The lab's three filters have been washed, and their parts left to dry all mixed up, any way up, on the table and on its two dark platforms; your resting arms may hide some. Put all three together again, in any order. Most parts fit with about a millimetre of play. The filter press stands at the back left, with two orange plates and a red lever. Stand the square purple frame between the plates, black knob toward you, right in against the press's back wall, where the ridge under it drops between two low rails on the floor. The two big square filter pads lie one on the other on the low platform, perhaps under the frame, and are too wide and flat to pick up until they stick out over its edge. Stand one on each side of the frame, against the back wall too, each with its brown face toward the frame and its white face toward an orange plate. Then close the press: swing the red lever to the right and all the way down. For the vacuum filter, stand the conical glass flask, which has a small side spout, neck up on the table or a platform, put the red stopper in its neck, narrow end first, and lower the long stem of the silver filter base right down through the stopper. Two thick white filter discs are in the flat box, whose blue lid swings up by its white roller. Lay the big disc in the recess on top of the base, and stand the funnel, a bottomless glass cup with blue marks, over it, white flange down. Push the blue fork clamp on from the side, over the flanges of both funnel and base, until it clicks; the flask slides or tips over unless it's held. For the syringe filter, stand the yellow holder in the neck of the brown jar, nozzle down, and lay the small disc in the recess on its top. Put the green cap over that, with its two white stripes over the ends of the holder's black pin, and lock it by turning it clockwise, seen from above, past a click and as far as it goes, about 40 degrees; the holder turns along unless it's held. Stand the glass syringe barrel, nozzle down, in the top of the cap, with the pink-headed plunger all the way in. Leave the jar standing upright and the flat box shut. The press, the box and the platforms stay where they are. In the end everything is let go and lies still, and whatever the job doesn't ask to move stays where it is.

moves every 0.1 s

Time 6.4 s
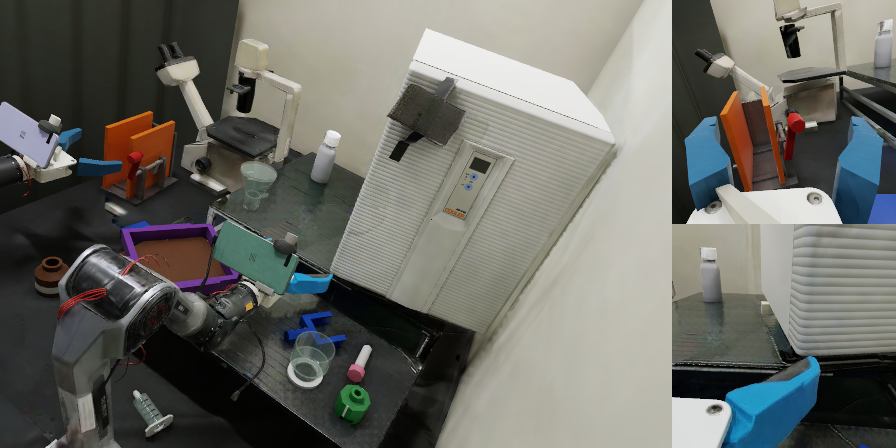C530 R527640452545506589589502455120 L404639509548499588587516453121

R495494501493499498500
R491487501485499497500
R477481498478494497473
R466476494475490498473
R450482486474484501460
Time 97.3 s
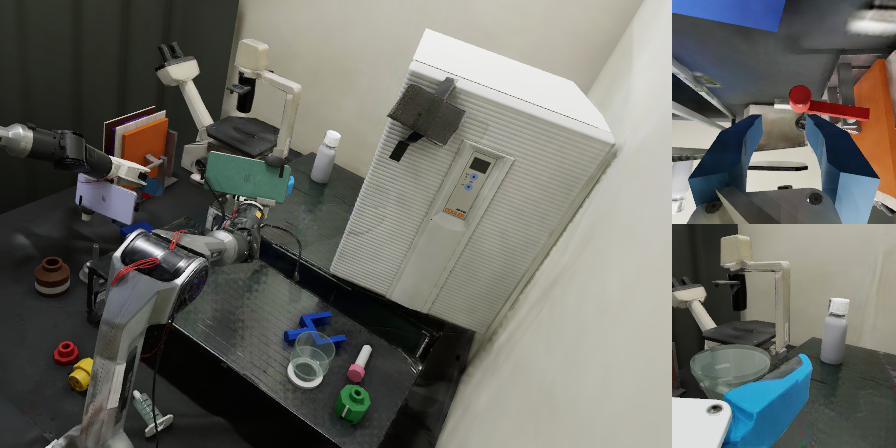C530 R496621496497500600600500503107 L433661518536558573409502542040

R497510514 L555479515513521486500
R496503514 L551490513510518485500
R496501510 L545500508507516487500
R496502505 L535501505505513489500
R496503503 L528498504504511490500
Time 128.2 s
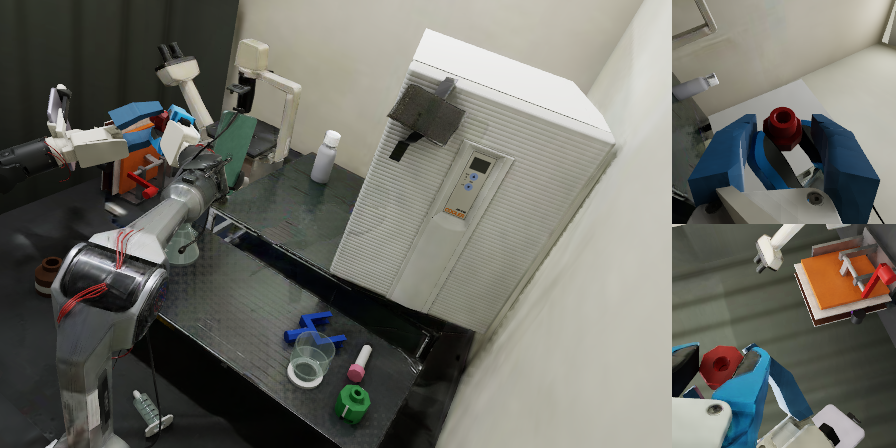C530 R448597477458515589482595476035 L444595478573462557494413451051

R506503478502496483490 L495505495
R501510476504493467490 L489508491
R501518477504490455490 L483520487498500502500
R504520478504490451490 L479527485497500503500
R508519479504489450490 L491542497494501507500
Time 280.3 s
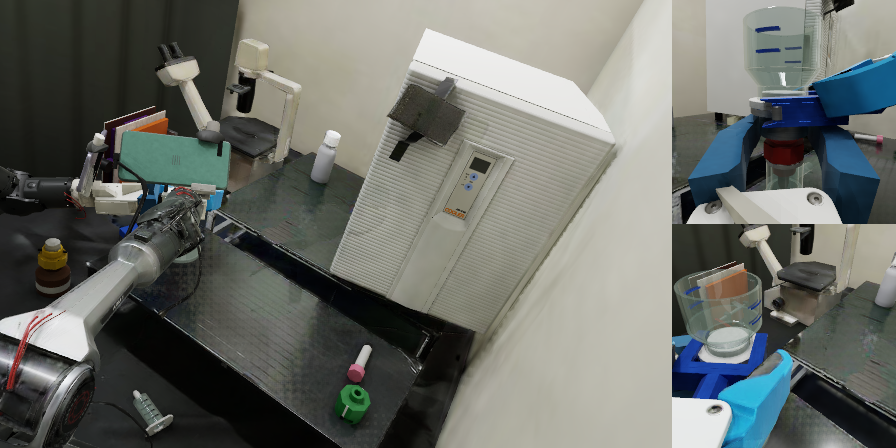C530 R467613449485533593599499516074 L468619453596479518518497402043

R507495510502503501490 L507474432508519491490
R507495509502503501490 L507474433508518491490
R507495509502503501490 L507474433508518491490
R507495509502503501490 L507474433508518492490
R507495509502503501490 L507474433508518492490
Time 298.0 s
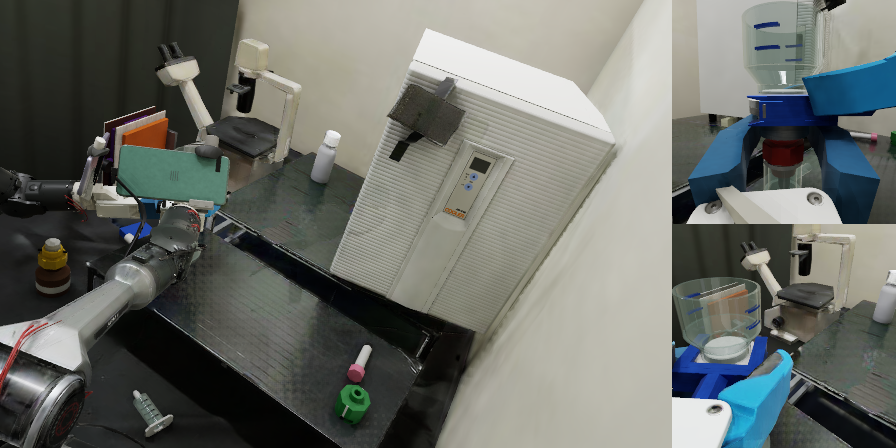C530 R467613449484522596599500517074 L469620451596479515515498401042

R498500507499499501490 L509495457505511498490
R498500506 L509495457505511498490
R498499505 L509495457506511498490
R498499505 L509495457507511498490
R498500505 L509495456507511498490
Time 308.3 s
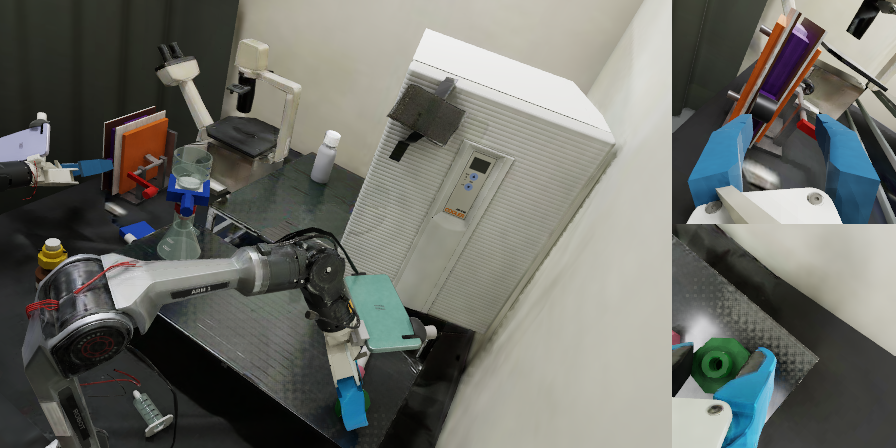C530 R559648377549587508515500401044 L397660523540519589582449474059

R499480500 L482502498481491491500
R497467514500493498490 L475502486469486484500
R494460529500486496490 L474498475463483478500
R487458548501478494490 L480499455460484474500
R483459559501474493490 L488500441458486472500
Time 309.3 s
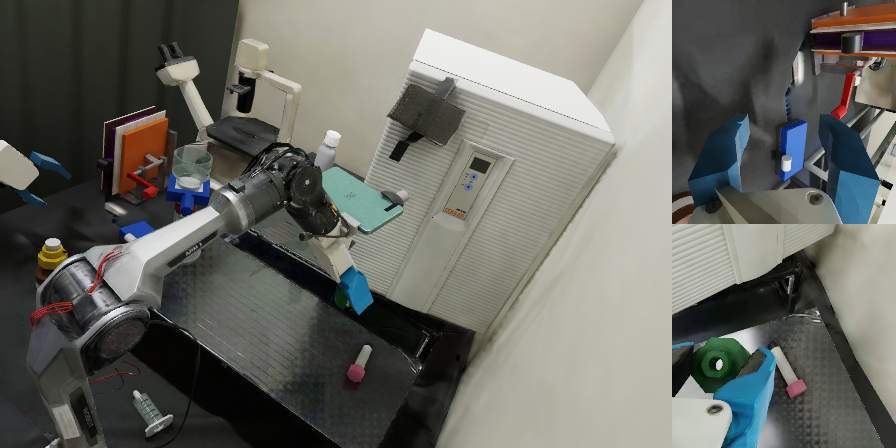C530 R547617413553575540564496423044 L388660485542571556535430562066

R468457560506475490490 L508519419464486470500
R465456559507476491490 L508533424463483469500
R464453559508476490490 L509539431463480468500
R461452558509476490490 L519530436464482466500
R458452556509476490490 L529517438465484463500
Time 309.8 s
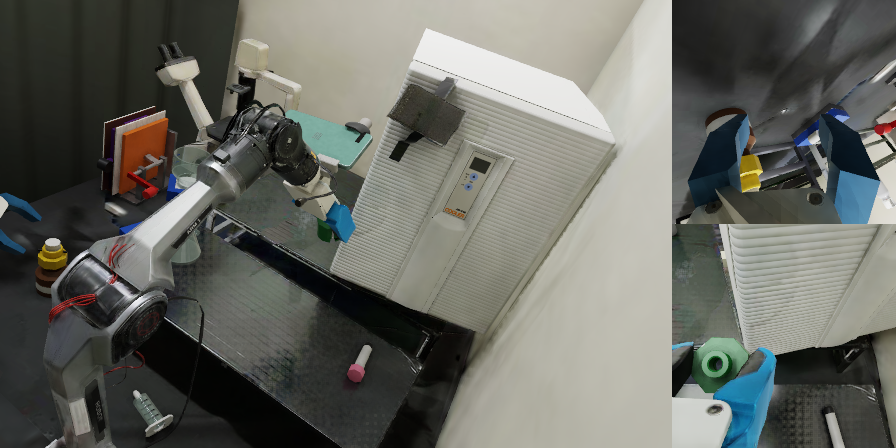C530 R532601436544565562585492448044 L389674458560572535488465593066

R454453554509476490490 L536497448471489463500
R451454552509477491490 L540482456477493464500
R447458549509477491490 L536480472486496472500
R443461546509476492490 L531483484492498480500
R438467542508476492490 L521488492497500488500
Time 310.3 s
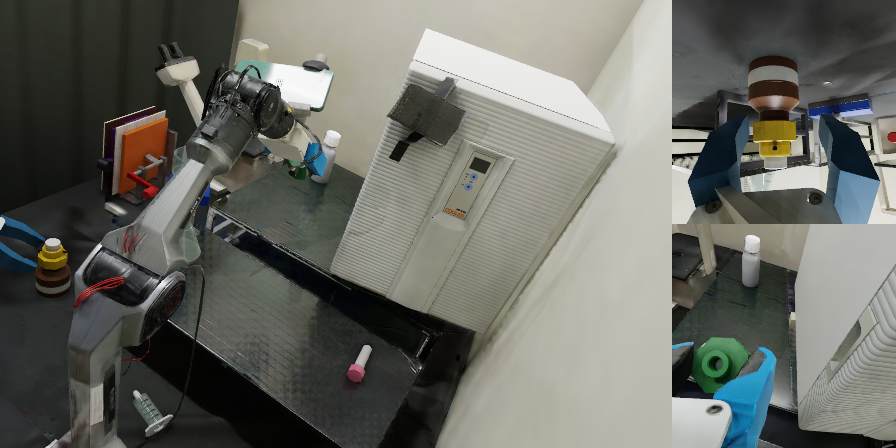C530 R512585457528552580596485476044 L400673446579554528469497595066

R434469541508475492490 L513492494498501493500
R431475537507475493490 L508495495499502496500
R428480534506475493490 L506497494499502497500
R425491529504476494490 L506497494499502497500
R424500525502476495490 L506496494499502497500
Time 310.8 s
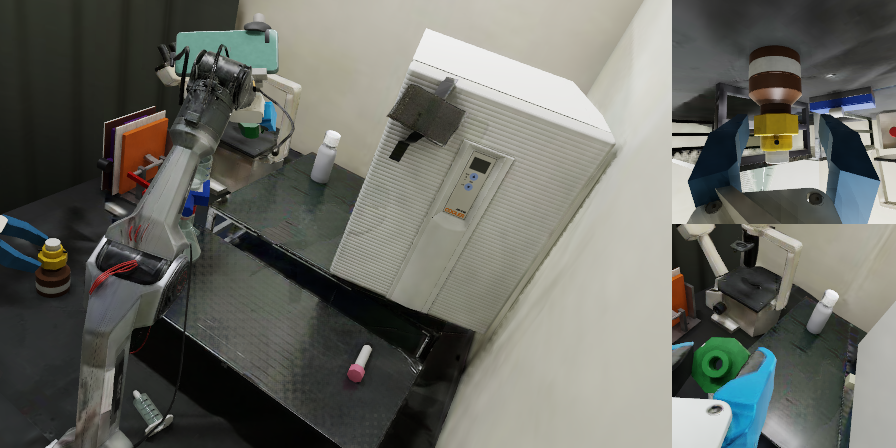C530 R483580471504547588597477508044 L401672446581552528469497595066

R425511520499477496490 L506496494499502497500
R426516517498477496490 L505497495499502497500
R429524511496478496490 L503498496
R431530507494479497490 L502498497
R434537501492480497490
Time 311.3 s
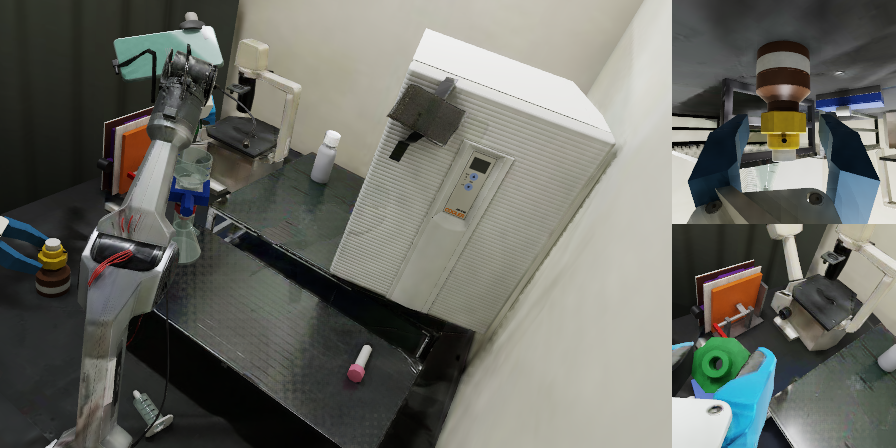C530 R454591476480553582589474538044 L403671445583550526471499596066

R437544497490481497490
R440551491488481497490
R442553486487482497490
R445555481486483497490
R448555477486483497490
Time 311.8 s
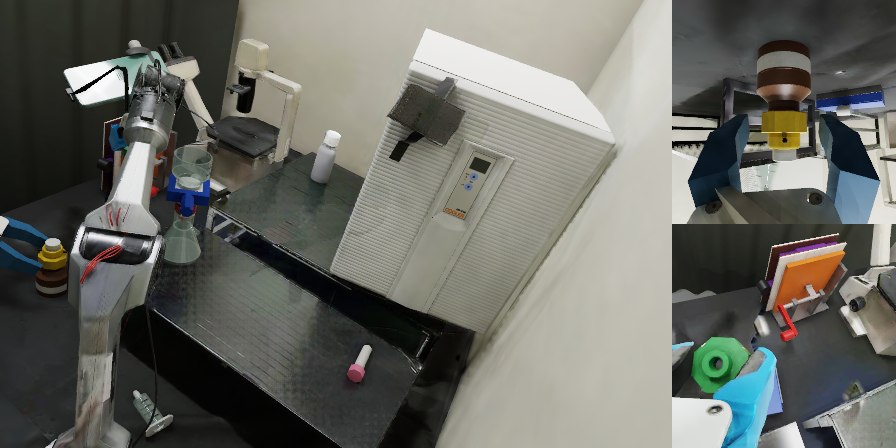C530 R431613472465568565576480562044 L403671444583550525471499596066

R451556471485483497490
R453556468485483497490
R456556463485484497490
R458555460485484497490
R464550460486485497490
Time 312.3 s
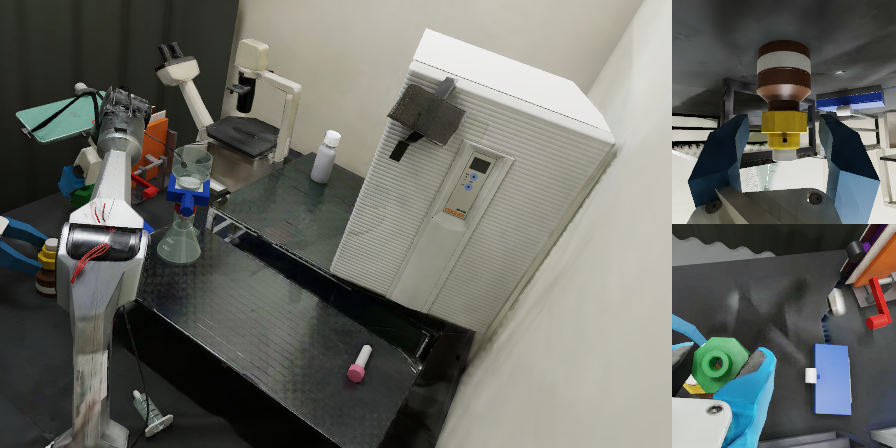C530 R413637457459582540559491580044 L403671444583550525471499596066

R469542462488487498490
R476532468490490499490
R482525475492492500490
R489518485496495500490
R493516492498497501490
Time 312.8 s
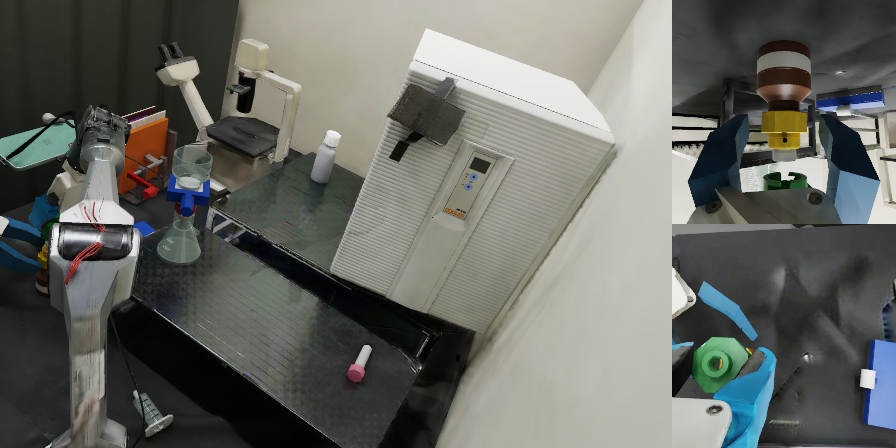C530 R406651446458587524550500587044 L403671444583550525471499596066

R495509497
R495500500
R495494501501499502490
R495493501
R495493500501499502490
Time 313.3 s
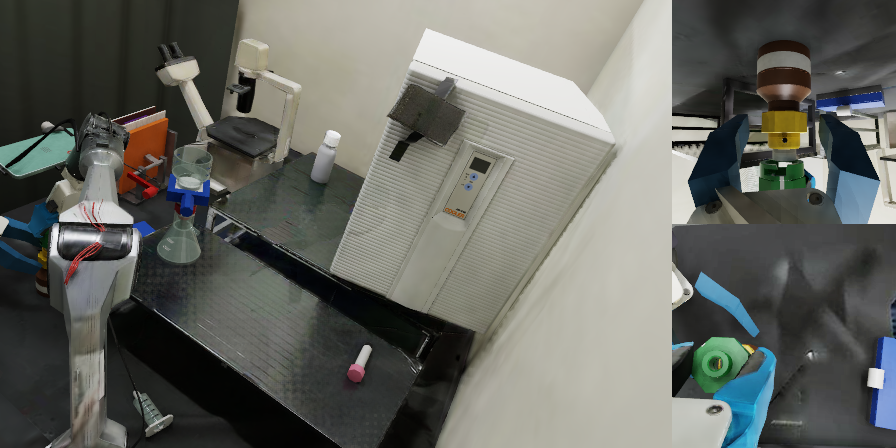C530 R406654446458588524550500587044 L403671444583550525471499596066

R496493500
R496494500
R497495500
R499497500
hold
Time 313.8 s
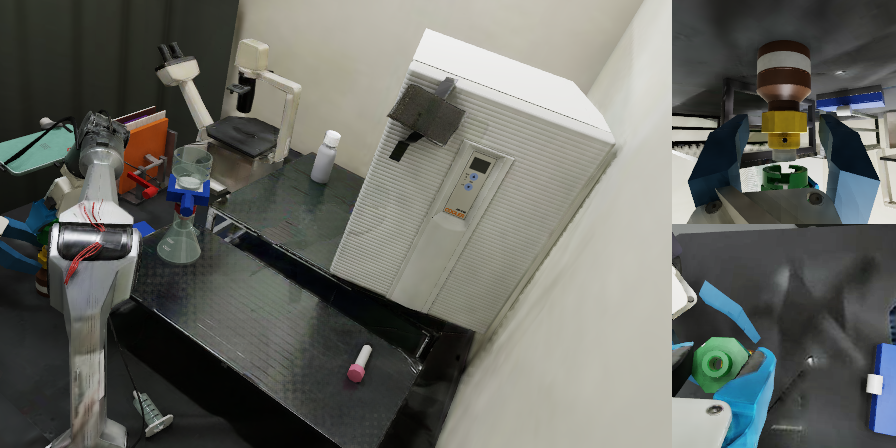C530 R405652446457587524549500587044 L403671444583550525471499596066

hold
hold
hold
hold
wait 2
L504503502
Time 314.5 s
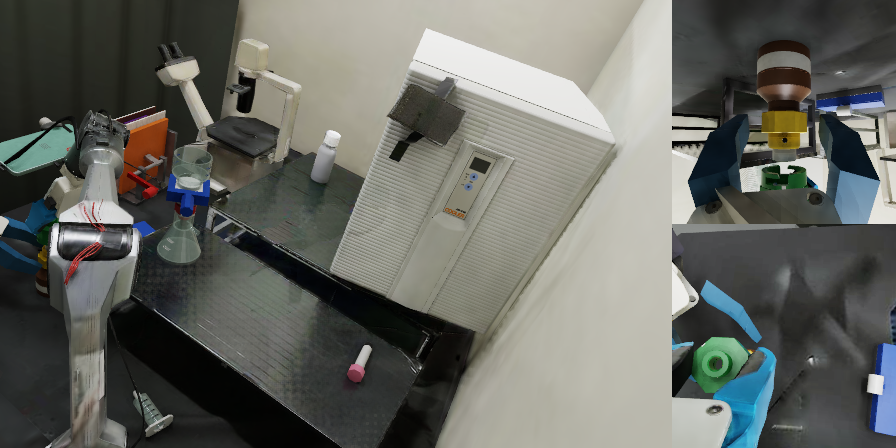C530 R405652446457587524549500587044 L403671444583550525471499596066

L507505503
L508507505
L505507506
L504507506
L505508505
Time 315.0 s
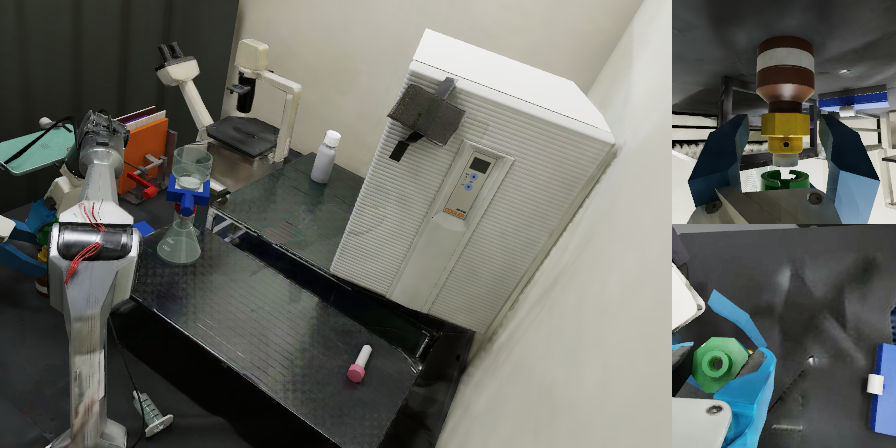C530 R405652446457587524549500587044 L406672445583549525471500596066

L505508505
L504508505
L503508505
L502506504
L500505503
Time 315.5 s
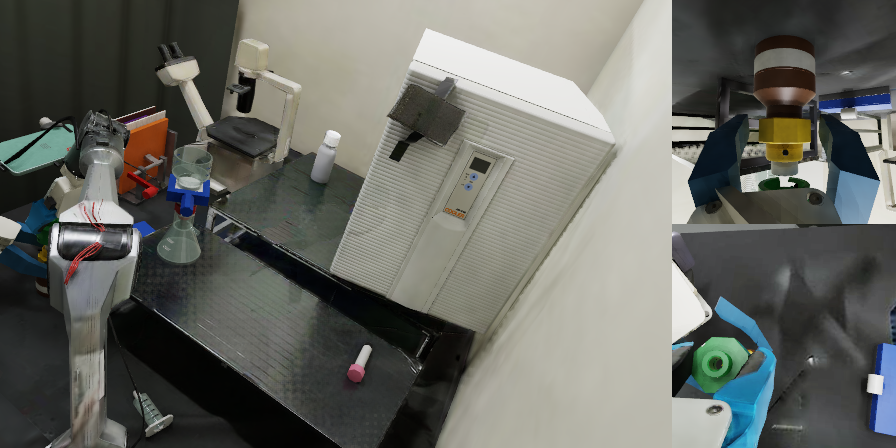C530 R405652446457587524549500587044 L408673446583549525471500596066

L499505503
L499505502
L499505502
L499503502
L500502501
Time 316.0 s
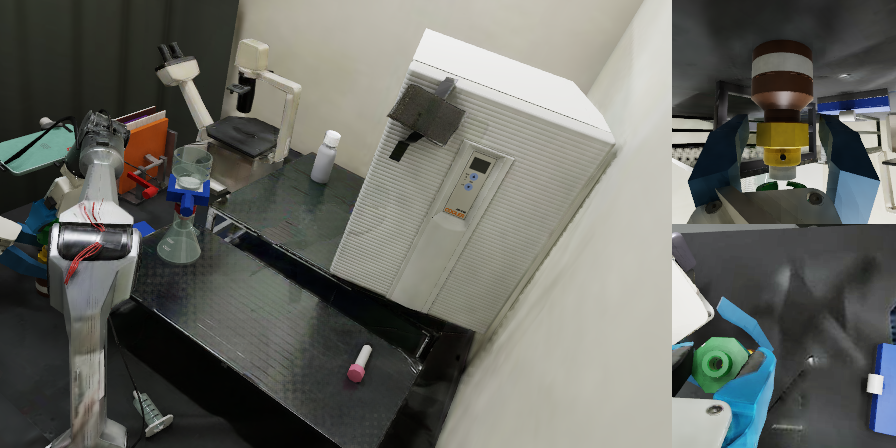C530 R405652446457587524549500587044 L408675446583550526471500596066

L500501501500500501460
L500500500500500501460
L500500501500499500460
L500499501500499500460
L499500501500500500460
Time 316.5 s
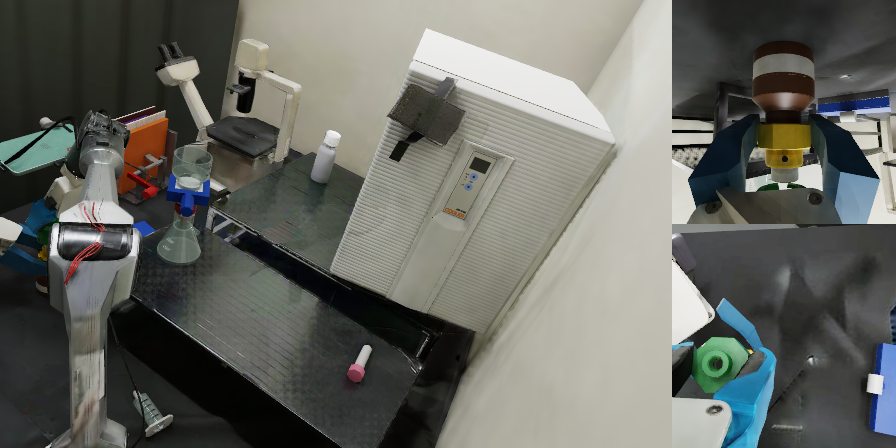C530 R405652446457587524549500587044 L408675446583550526471499596045

L499500501500500500460
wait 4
R500502501499502500490
R501504502498503500490
R501504501499503500490
R501503501
R502503501
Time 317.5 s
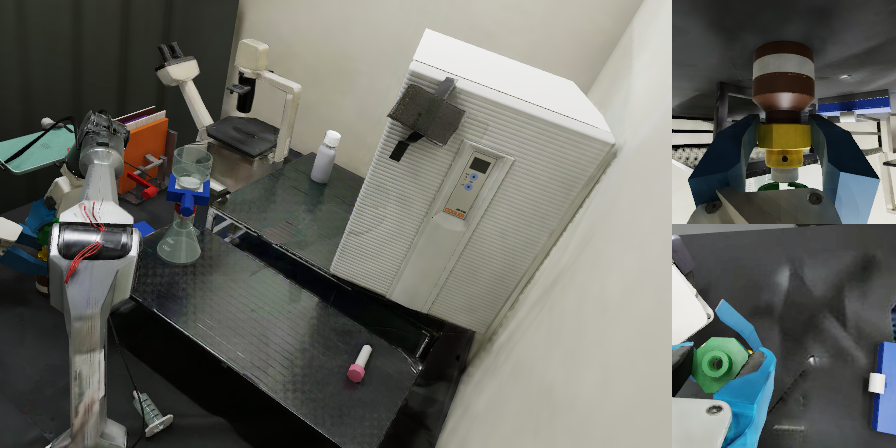C530 R405652446456587524550502587044 L408675446583550525471500596045

R502503501
R501505501
R501507501
R501508501
R501508502
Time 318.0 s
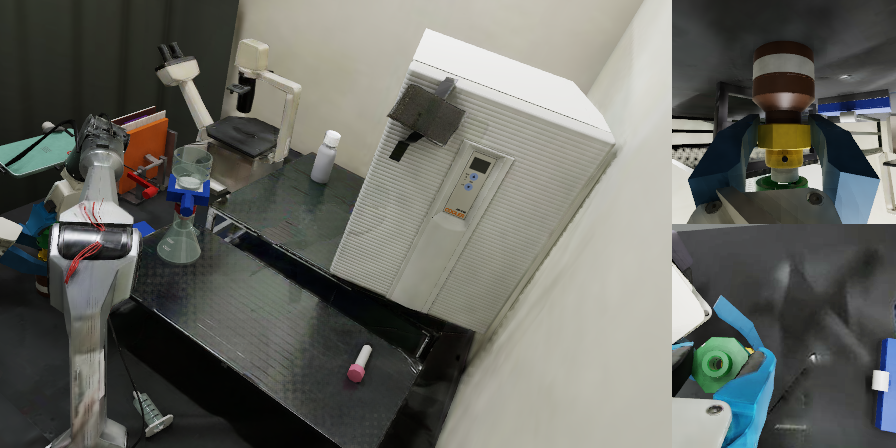C530 R405655446457587523551502586044 L408675446583550525471500596045

R500508502
R500508502
R500506502
R500506502
R499505502
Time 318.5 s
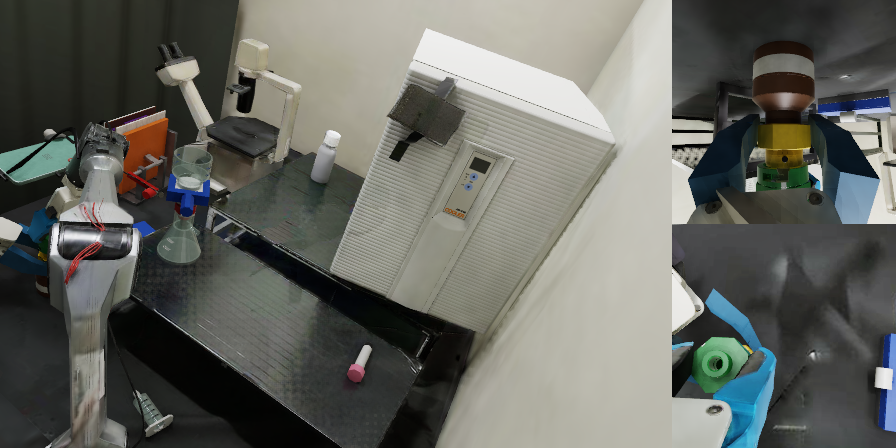C530 R406658447458587523552502586044 L408675446583550525471500596045

R499505501
R499506500
R499507500
R499506500
R499506500
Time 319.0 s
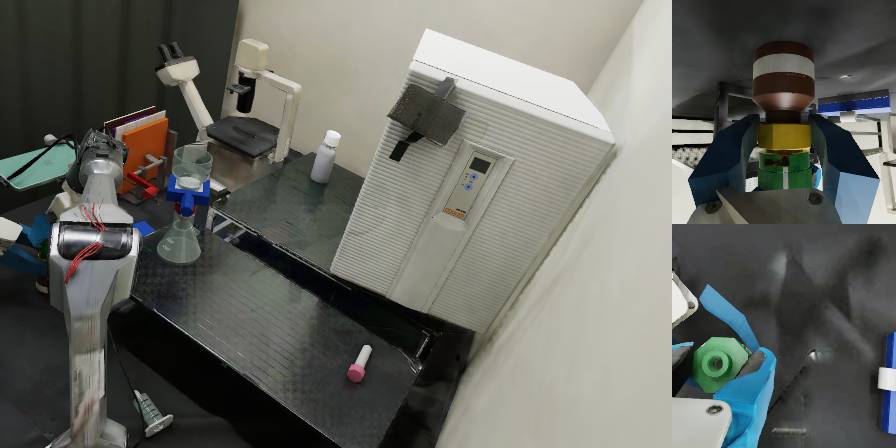C530 R406661447458587524552502586044 L408675446583550525471500596045

R499507500
R499506500
R499504499
R499504499
R499504499
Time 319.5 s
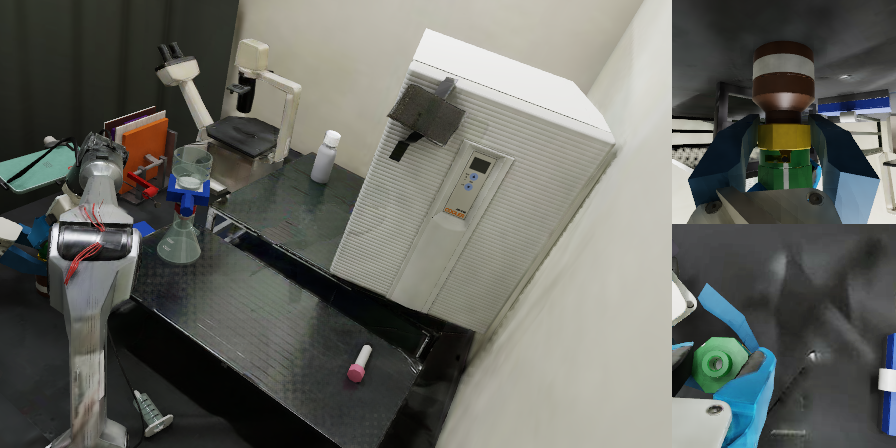C530 R405662447457587524552501586044 L408675446583550525471500596045

R499504499
R499504499
R500504499
R500504499
R500503499
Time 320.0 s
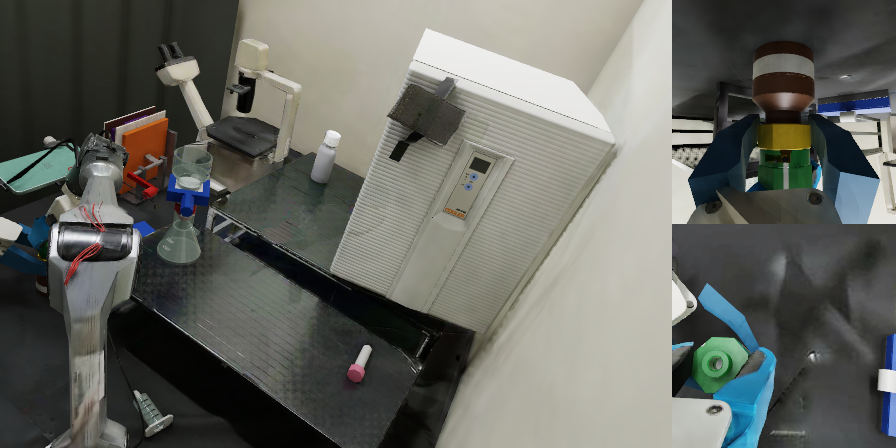C530 R405662447457587525552501586044 L408675446583550525471500596045

R500503499
R500503500
R500503500
R500503500
R500503500
R500502500
R500502500
R500502500
R500502500
hold
R500502500499508500490
R501502500499515501490
R501501501499522501490
R501502501499524501490
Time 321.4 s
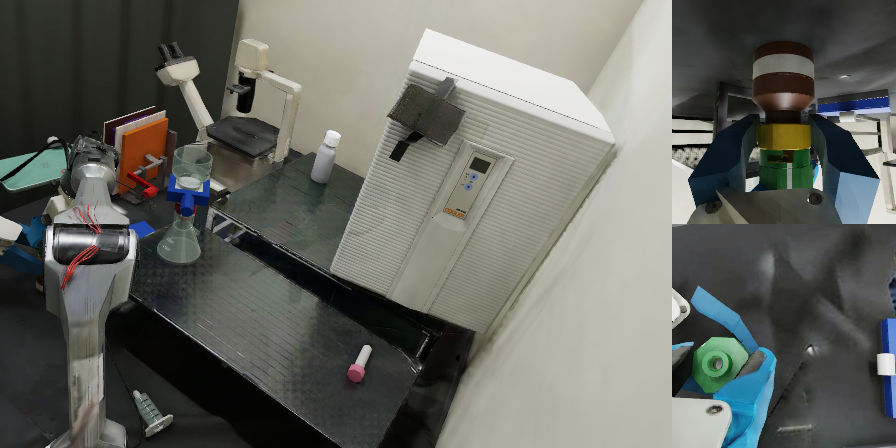C530 R405662447461587531563501577044 L408675446583550525471500596045

R501502501499525501490
R502502501499525501490
R502502500499525502490
R502502500499525502490
R502502500499523501490
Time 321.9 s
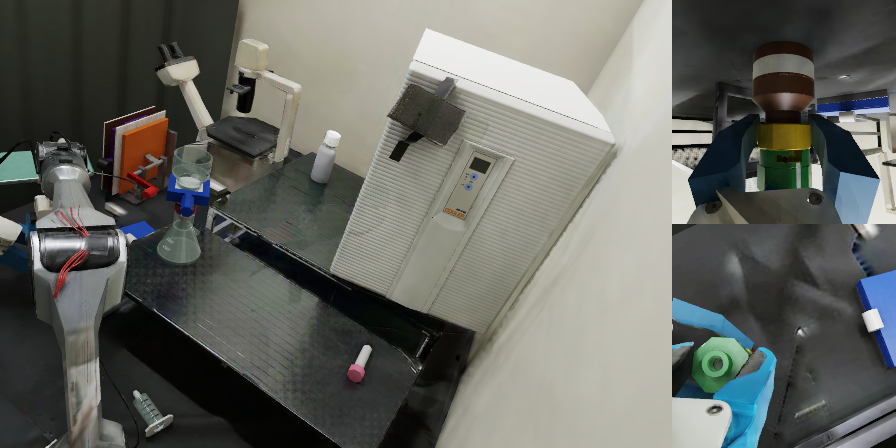C530 R406662448473587542585501553044 L407675446583550526471499596045

R502502499499521501490
R502502499499516501490
R502502499499513501490
R502502499498511501490
R502502499498510501490
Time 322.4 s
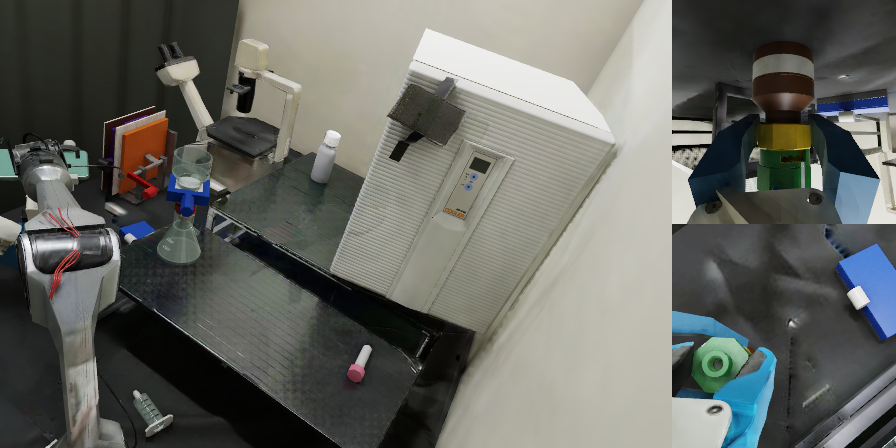C530 R406662448480586546593501537044 L407675447582550526471499596045

R502502499498507501490
R502502499499505501490
R501502498499504501490
R501502498499504501490
R502502499499503501490
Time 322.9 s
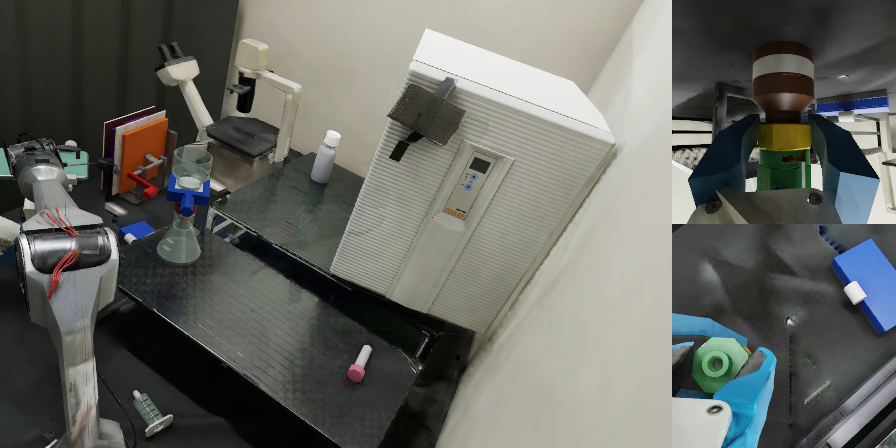C530 R406662448482586547594501534044 L407675447582550526471499596045

R502502499
R500502499
R500502498
R500502498499503500490
R500502498499504500490
R501502499499505500490
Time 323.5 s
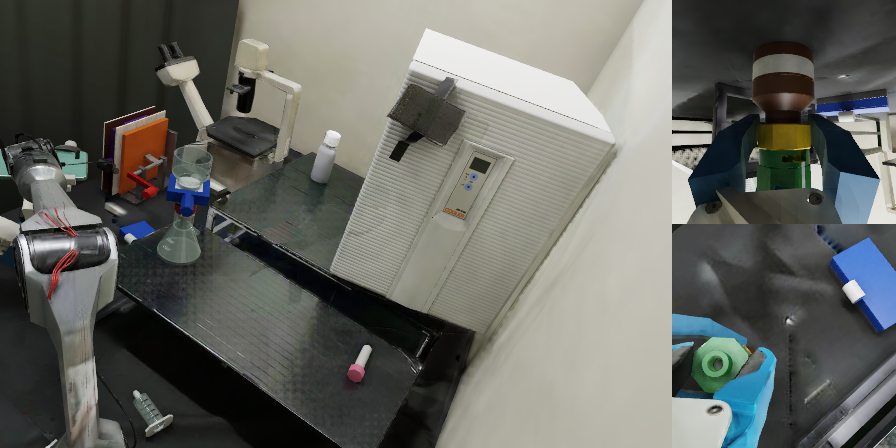C530 R406662448483586548595501532044 L407675447582550526471499596045

R501502499498507501490
R501502499498506502490
R501502499498506502490
R500502499498505502490
R500502499498505502490
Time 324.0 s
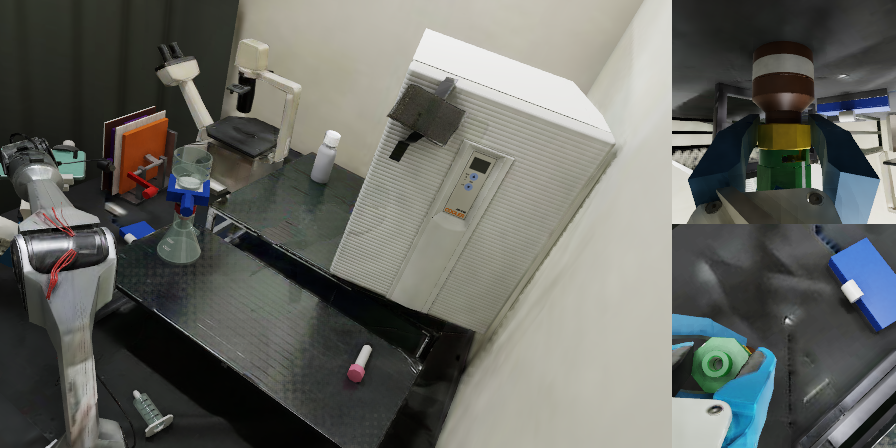C530 R406662448484586548595499532044 L407675447582550526471498596045

R500502499498505503490
R500502499498505503490
R501502499498505503490
R501502499498505503490
R501500498498505502490 L499499500
R502497498498505502490 L498499501
R502497498498505503490 L498499501
R503498498498505503490
R503498499499505502517 L499499501500499500517
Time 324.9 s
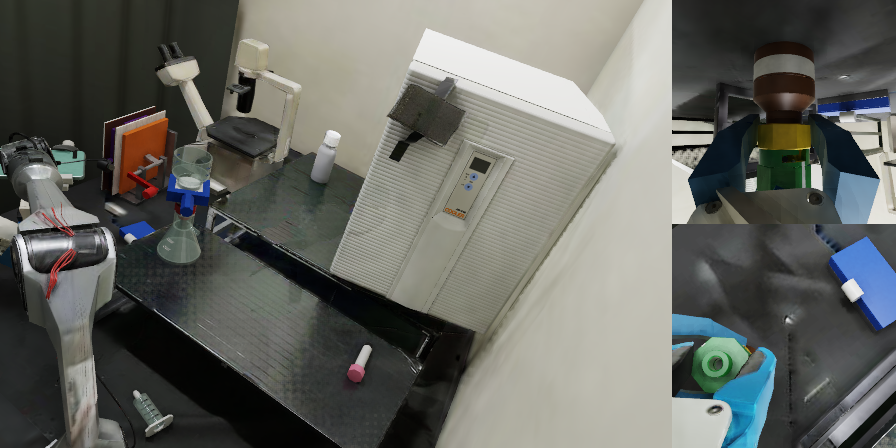C530 R406662448485587548595499532045 L407675446583551525471499596045

R503498499499505502517 L499499501500499500517
R503498499498505502514 L499499501500500500514
R503492500
R501489501 L500499500503501501500
R499488503503499501500 L500500500503501501500
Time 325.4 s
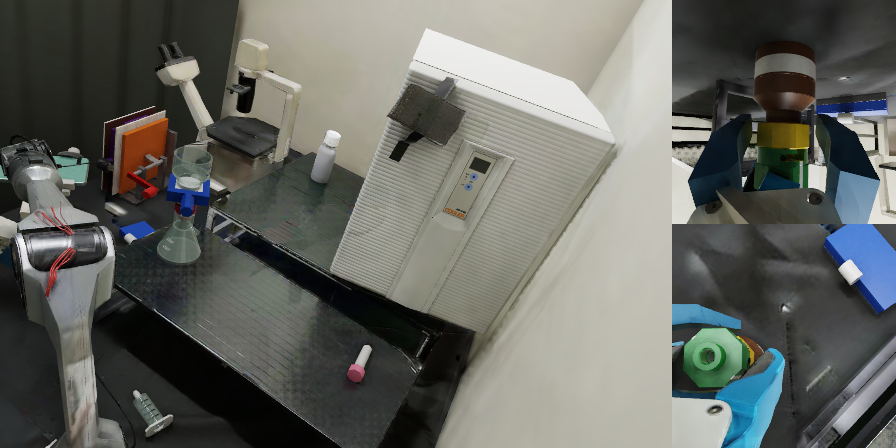C530 R407664446487588545597501526060 L407675446583550525470502595060

R499489503503499502500 L500500500503501501500
R499491503
R498494503
R499489497 L495495500
R500482492 L490489499
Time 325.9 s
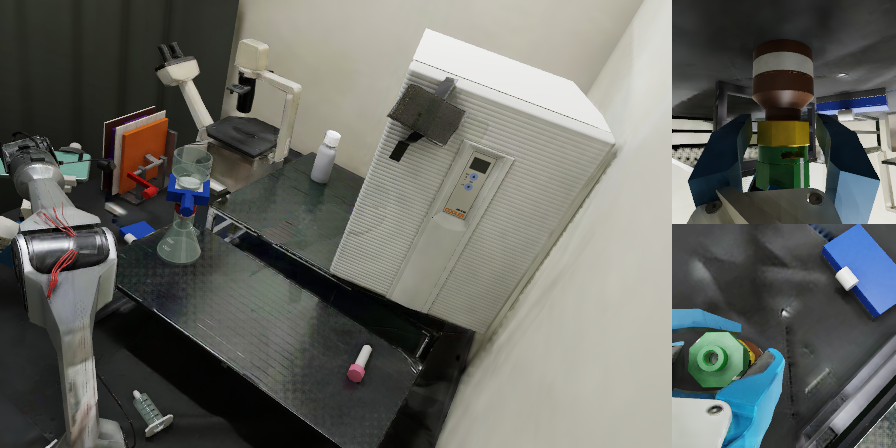C530 R407661447485587547596502526060 L406674447582550526470499595060

R512470486502499499500 L481484498502501502500
R524462481502498498500 L474480497505502505500
R542461479504497496500 L467493508515505514500
R556463479505497495500 L462507520524506521500
R566471476506498492500 L470499539522498514500
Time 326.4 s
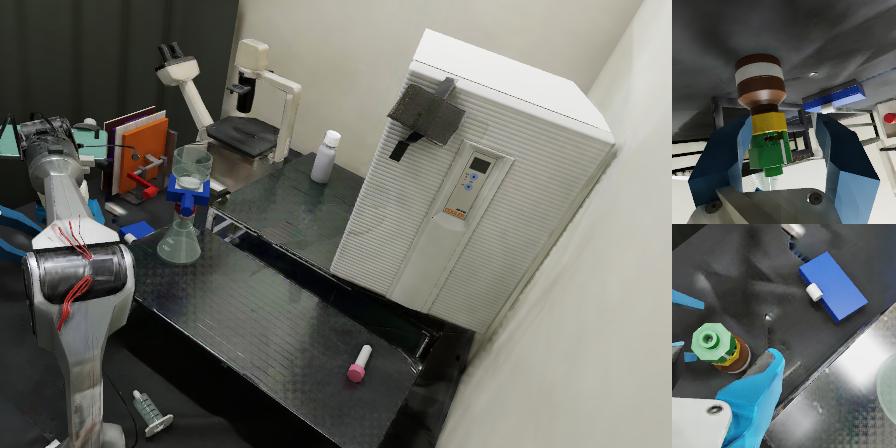C530 R420642441485583554596498529060 L395670450576556532476478595060

R569477474506498491500 L479484553518490503500
R569482471506498490500 L487471560507480490500
R570484471506498488500 L490465562500475481500
R569489468506499487500 L489473554496476481500
R568492467506500486500 L486481546494478483500
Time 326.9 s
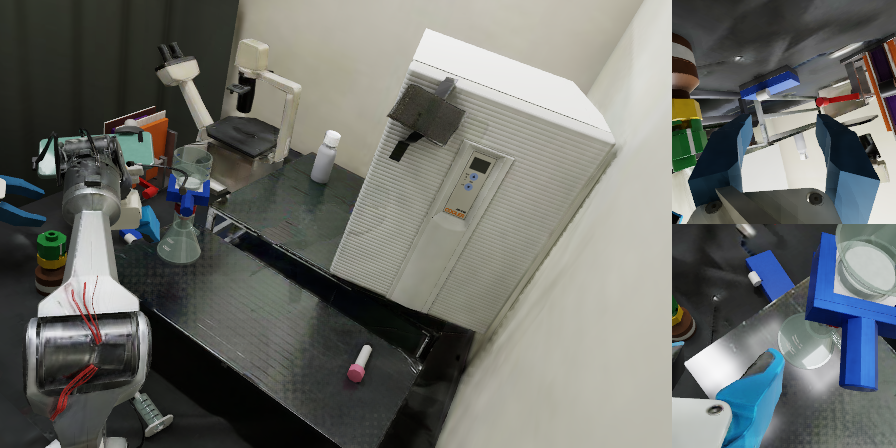C530 R449632430494578563594483530060 L389661471570544556450474583060

R569498465505502485500 L486491535494483488500
R570500466504503483500 L487497528494486491500
R571503466503504481495 L491500518496491494500
R572505465501505479495 L495500511497495496500
R571507464499507478500 L498500506498498498500
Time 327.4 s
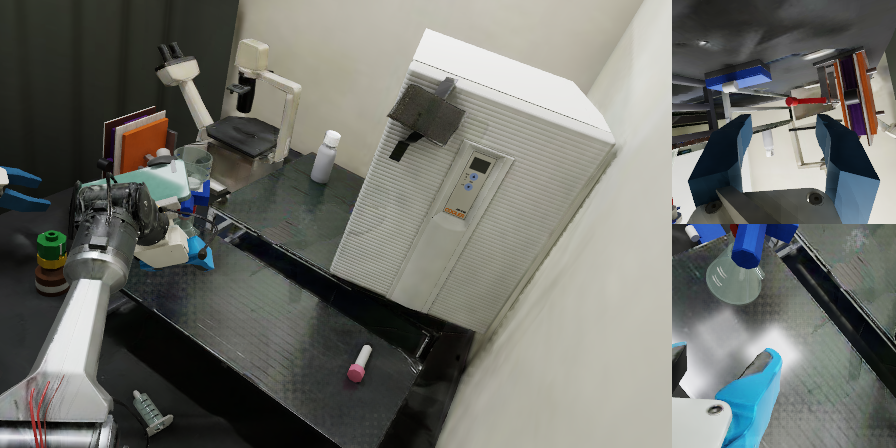C530 R477630415515573567589461522055 L386659478566540564437483576060

R571508463497509478500 L499501504498498498500
R570509459494511478500 L499501504
R570510456491512478500 L499501504
R568512451488513478495 L499501503
R566514447485514479500 L499501502
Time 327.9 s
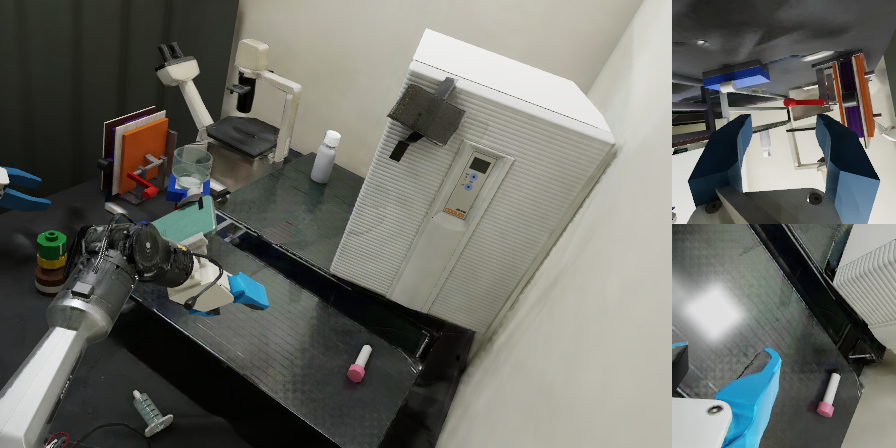C530 R505632398545568558578439512052 L385659479566540564436485575060

R560518441481514481500
R555520437477514483500
R543530434472511489500
R534537432469509493500
R512551441467502503500
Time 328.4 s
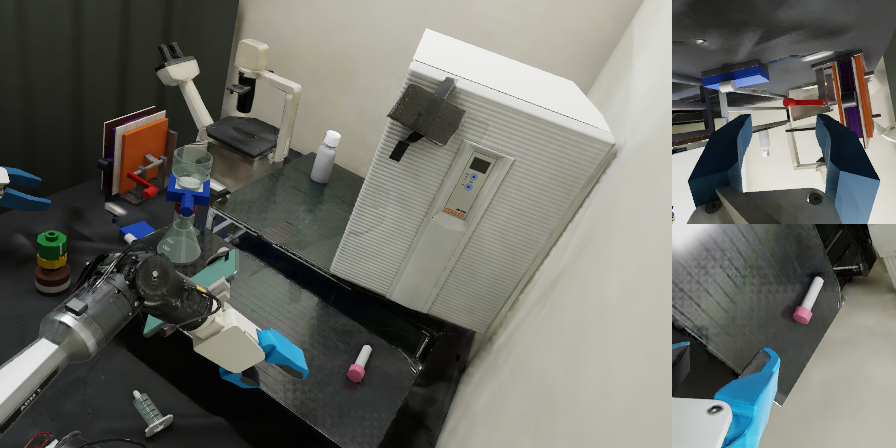C530 R524642374564572527569431520051 L385659479566540564436485575060

R491563452467497513500
R470567469473491522500
R456570481477487528500
R444565495484483531500
R437560504489481533500
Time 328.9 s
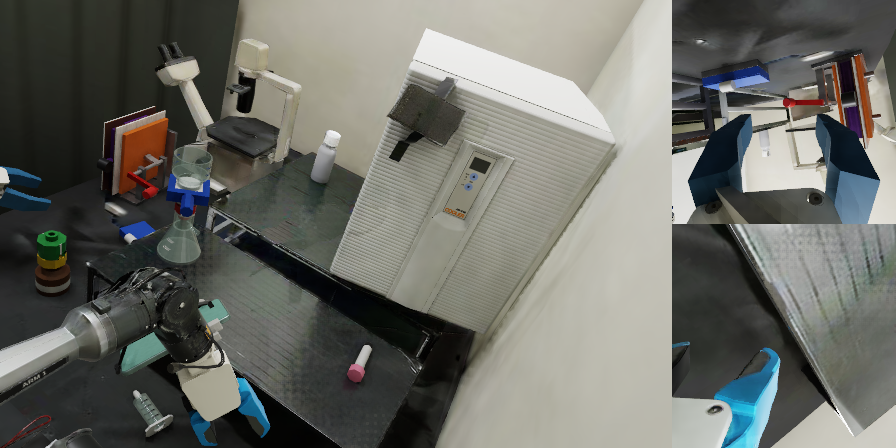C530 R511665365537592510580463547051 L385659479566540564436485575060

R432549515496481533500
R429541522501481534500
R428530532508481533500
R428522538512482533500
R436511542516484529500
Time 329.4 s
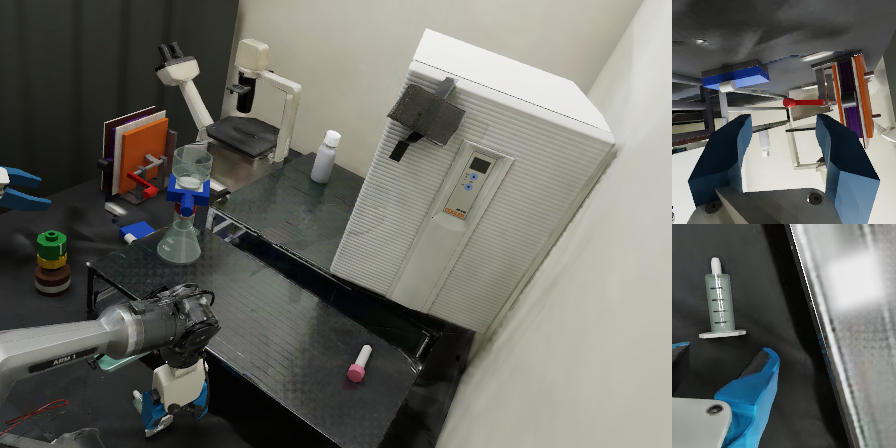C530 R485677378492597524575490566051 L385659479566540564436485575060

R444504543518486527500
R463511528513490521500
R477521513507493516500
R487520501502496510500
R492513498500498506500
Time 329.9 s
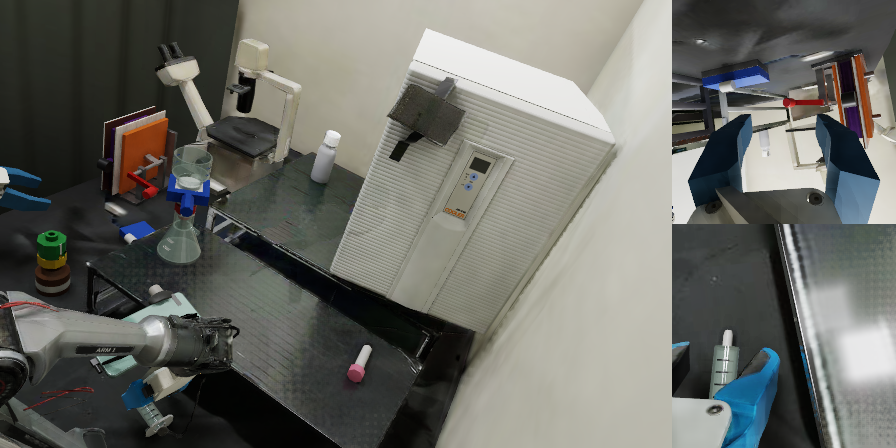C530 R474681387467588535568496573051 L385659479566540564436485575060

R495506498499500503500
R494505498
R494505497499500503500
R494505497499500503500
R495503497
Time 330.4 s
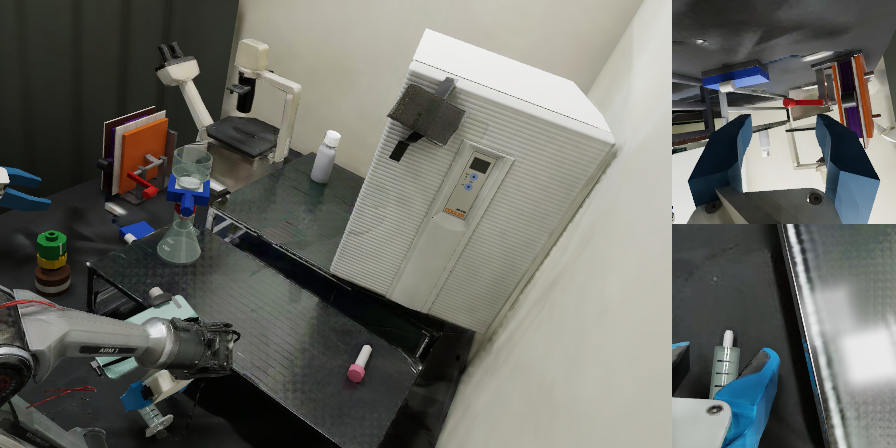C530 R474682387466587535568497573051 L385659479566540564436485575060

R497502498
R498501499
R498501499
hold
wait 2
R497507502
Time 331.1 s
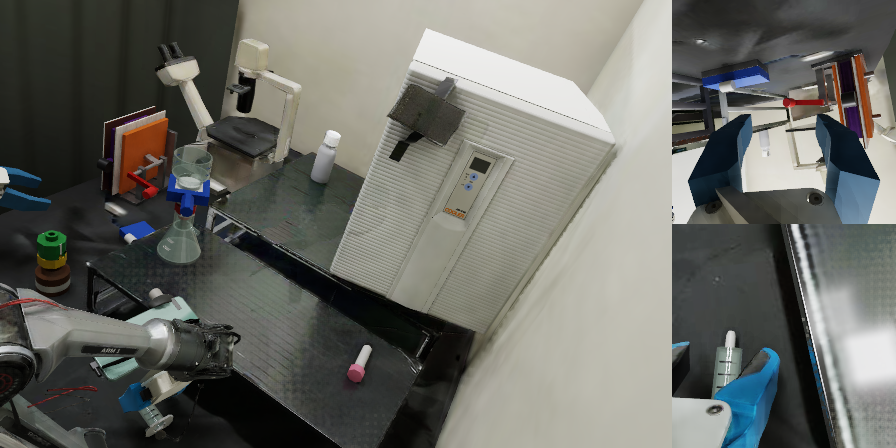C530 R473683387465587534569499573051 L385659479566540564436485575060

R495514503
R496517504
R498516505
R500512505
R500509504
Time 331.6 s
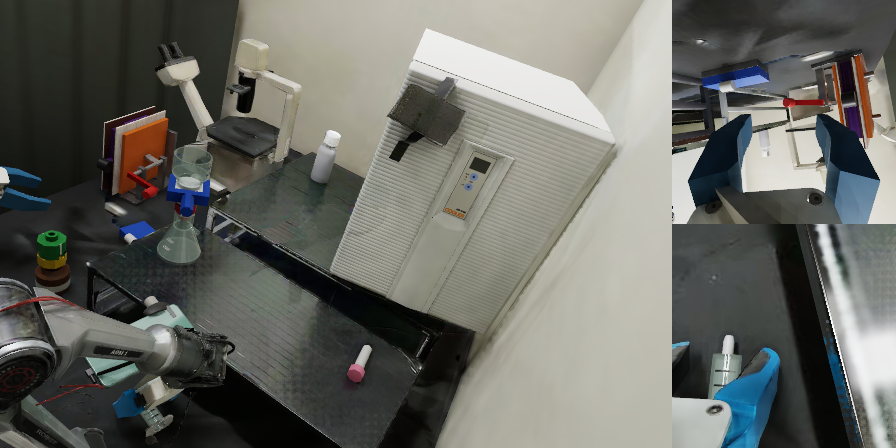C530 R471689387464587534569500573051 L385659479566540564436485575060

R501505503
R502502502
R502501502500500499495
R502501501500500499495
R502501501
